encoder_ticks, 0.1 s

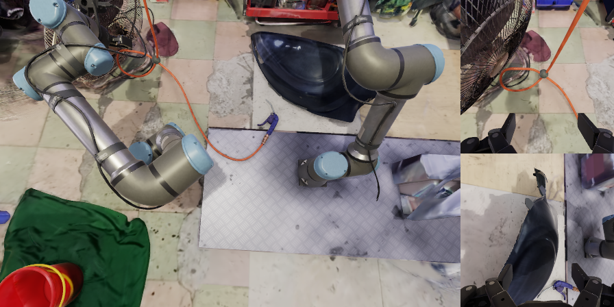R joints -78 -120 -48 -129 85 99, 583 -450 348, -44 -20 -88, -89 -2 45, 88. L joints -46 -54 -111 -84 71 39, 379 465 418, 48 -1 -88, 0 -100 2, 88. Camera -200 5 1067, 26 2 -96, 5 -100 0
1157,681,1498,584,3018,3175,88,1522,1436,785,1088,2859,2497,88

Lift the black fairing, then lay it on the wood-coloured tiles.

1146,575,1602,504,3022,3315,88,1522,1436,785,1088,2859,2497,88
